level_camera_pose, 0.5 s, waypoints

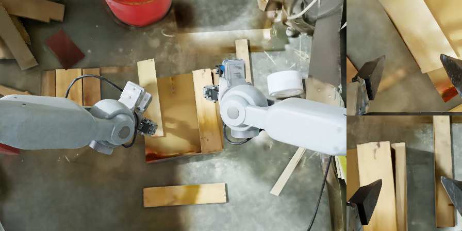R 135 1222 327, -3 92 39, 100 -1 9, 76. L -86 1227 239, 13 97 21, 89 -2 -46, 69. Camera 1330, 0 98 20, 100 0 0
R534806332497592539600499509076 L478807310513597521589498454069

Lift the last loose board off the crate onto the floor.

R525804315496591541599500511076 L481804332503597523599499489069
